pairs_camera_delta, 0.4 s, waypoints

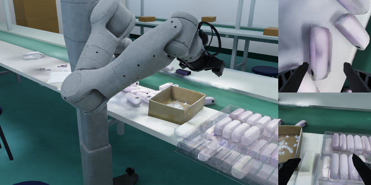R 235 -70 919, 49 33 81, 79 22 -57, 82. L -51 -59 1488, 16 66 73, 30 -74 60, 58. Camera 557, 0 -93 -36

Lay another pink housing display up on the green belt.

L: position x=+3 y=+32 z=+27 rotation rx=+0.0 ry=-0.1 rz=+0.0 grip=-11
